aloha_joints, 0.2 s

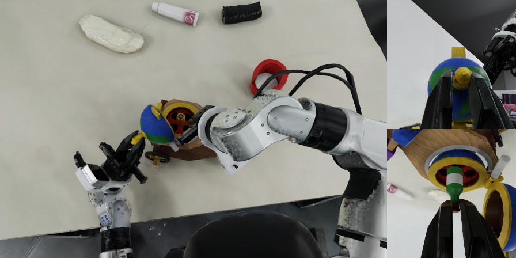R joints -107 -41 62 -2 -27 -49 70, 304 20 203, 50 29 -82, -54 84 -3, 7. L joints -22 18 7 15 -60 -27 -73, 280 130 200, 37 -55 74, -84 -54 2, 14. Camera 94 49 686, 37 -5 -93, -13 -99 0
[-0.378, 0.315, 0.120, 0.263, -1.055, -0.469, -1.271, 0.17, -1.864, -0.710, 1.089, -0.039, -0.476, -0.852, 1.225, 0.09]

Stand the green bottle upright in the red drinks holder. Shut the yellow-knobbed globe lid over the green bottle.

[-0.378, 0.315, 0.120, 0.263, -1.055, -0.469, -1.271, 0.00, -1.836, -0.686, 1.077, -0.013, -0.548, -0.845, 1.173, 0.00]
